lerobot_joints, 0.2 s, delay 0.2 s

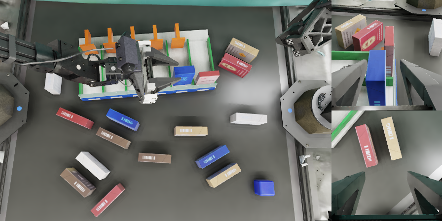R joints -43 -43 47 1 60 -1, 154 -295 215, 29 33 -90, 75 -67 0, 44. L joints 10 20 39 4 -49 -4, 83 -46 130, 13 -98 -17, -99 -14 2, 33. Camera -137 -3 677, 21 -3 -98, 1 -100 4
{"right_j1.pos": -42.6, "right_j2.pos": -42.7, "right_j3.pos": 46.5, "right_j4.pos": 0.8, "right_j5.pos": 59.7, "right_j6.pos": -0.9, "right_grip.pos": 78, "left_j1.pos": 10.0, "left_j2.pos": 19.6, "left_j3.pos": 38.6, "left_j4.pos": 4.2, "left_j5.pos": -48.6, "left_j6.pos": -3.9, "left_grip.pos": 58}

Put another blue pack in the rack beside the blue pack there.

{"right_j1.pos": -42.6, "right_j2.pos": -42.7, "right_j3.pos": 46.5, "right_j4.pos": 0.8, "right_j5.pos": 59.7, "right_j6.pos": -0.9, "right_grip.pos": 76, "left_j1.pos": 8.0, "left_j2.pos": 5.4, "left_j3.pos": 45.6, "left_j4.pos": 1.4, "left_j5.pos": -30.8, "left_j6.pos": -31.7, "left_grip.pos": 76}
